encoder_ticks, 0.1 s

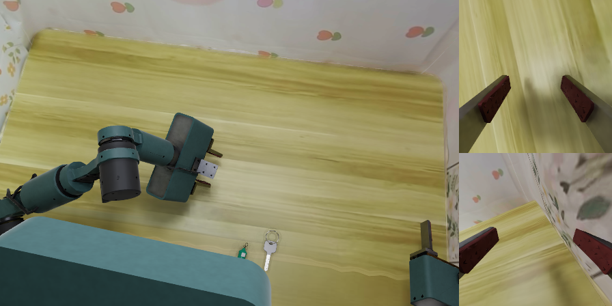R joints 86 -99 81 126 -20 -25 -152, 319 -429 103, 93 -3 -36, -15 -94 -31, 86. L joints -134 -100 151 -108 -12 95 36, 374 29 52, 16 -43 -89, -95 17 -26, 57. Camera 163 -54 859, 30 6 -95, 20 -98 0
3022,924,2970,3484,1817,1761,321,86,522,911,3770,823,1917,3134,2455,57

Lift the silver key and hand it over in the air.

3022,924,2970,3484,1817,1761,321,86,471,833,3763,934,1839,3172,2589,57
